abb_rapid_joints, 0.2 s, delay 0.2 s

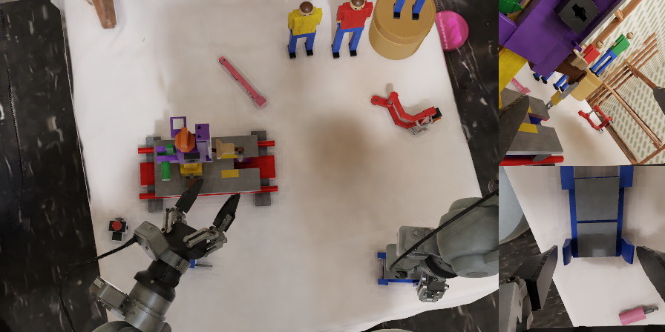R joints 13 29 -113 114 50 -37 7, 188 -277 29, 1 0 -100, 96 -28 0, 70. L joints 52 -51 44 -77 -92 -38 37, 380 7 142, 68 -73 3, -51 -44 74, 99. Camera 107 33 1359, 23 -6 -97, -25 -97 0
T_ROB_R: MoveAbsJ [12.5,28.6,-112.6,113.8,50.3,-36.7,6.9], vmax, fine, tool0;
T_ROB_R: g_MoveTo 69.8;
T_ROB_L: MoveAbsJ [52.3,-51.4,44.4,-76.5,-91.8,-37.7,36.8], vmax, fine, tool0;
T_ROB_L: g_MoveTo 99.5;

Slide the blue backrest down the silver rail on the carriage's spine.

T_ROB_R: MoveAbsJ [12.7,29.0,-112.7,113.3,50.3,-36.5,6.2], vmax, fine, tool0;
T_ROB_R: g_MoveTo 13.8;
T_ROB_L: g_MoveTo 99.3;
